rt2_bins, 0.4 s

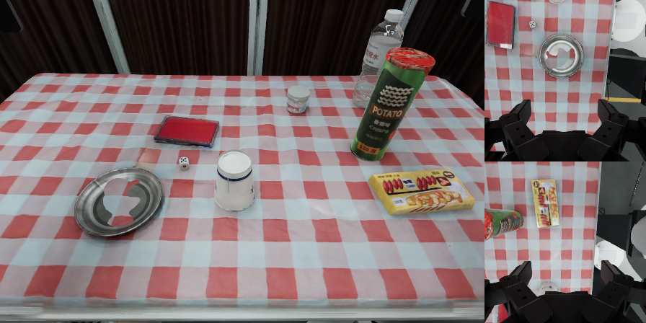R 321 -253 303, -5 -2 -100, -100 -2 5, 85. L 346 216 274, -1 1 -100, -100 -2 1, 82. Camera 90 -23 377, 69 -2 -72, -2 -100 2

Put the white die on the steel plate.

0 128 128 128 128 128 128 0 143 107 102 128 128 135 123
